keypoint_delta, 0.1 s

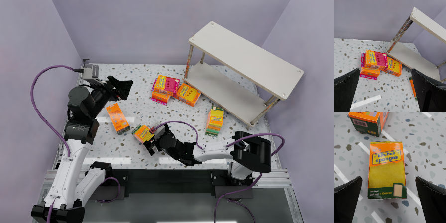R -46 859 318, -67 39 64, 68 -2 73, 87. L -158 584 442, 41 2 91, 81 -47 -35, 87. Camera 962, 3 88 48, 100 -3 0

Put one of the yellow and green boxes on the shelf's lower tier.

R501511503498501493495502496 L500500500
